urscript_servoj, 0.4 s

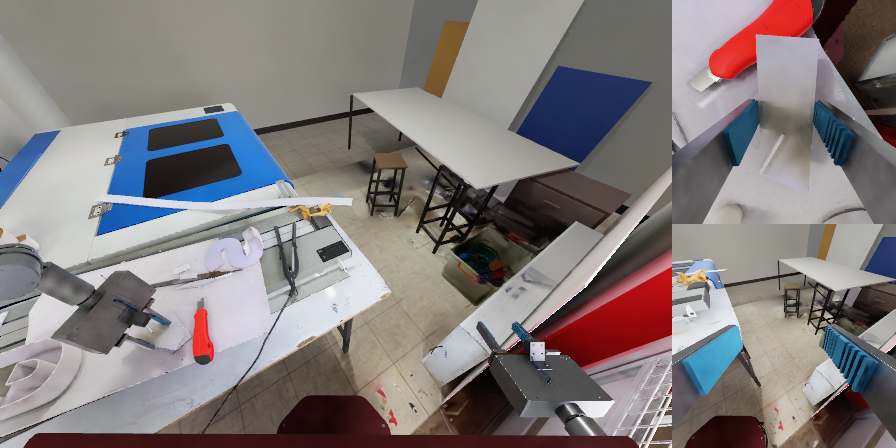R joints 47 -94 80 122 -33 -14 -155, 267 -384 104, 93 1 -38, 0 -100 -1, 74. L joints -96 -16 118 -124 -78 73 60, 270 441 57, -3 -26 -97, -99 14 -1, 49. Torso joints 403. Base. Camera 59 0 648, 71 0 -70, 0 -100 1
servoj([0.8260, -1.6400, 1.3987, 2.1335, -0.5719, -0.2378, -2.6978]) # right
rq_move(0) # right
servoj([-1.6811, -0.2776, 2.0670, -2.1566, -1.3559, 1.2800, 1.0542]) # left
rq_move(85) # left
set_torso([0.403])
set_base([0.000, 0.000, 0.0000])

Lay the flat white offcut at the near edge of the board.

servoj([-1.3798, 0.1940, 2.1440, -2.1228, -1.6617, 0.7398, 1.3993]) # left
rq_move(234) # left
set_base([0.000, 0.000, 0.0025])
